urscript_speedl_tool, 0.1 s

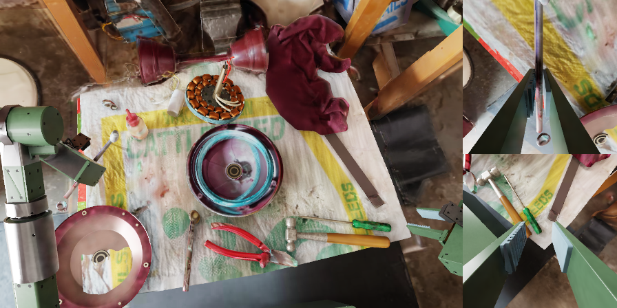R 387 614 92, -34 90 27, 62 0 78, 33. L -289 699 222, 8 99 12, 86 -1 -51, 10. Camera 743, 4 94 34, 100 -4 0

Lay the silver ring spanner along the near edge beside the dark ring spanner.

speedl(in_tool([0.000, 0.000, 0.000, 0.00, 0.00, 0.00]), a=5) # right
rq_move(155) # right
speedl(in_tool([0.021, 0.004, -0.029, 0.00, 0.00, 0.00]), a=5) # left
rq_move(255) # left
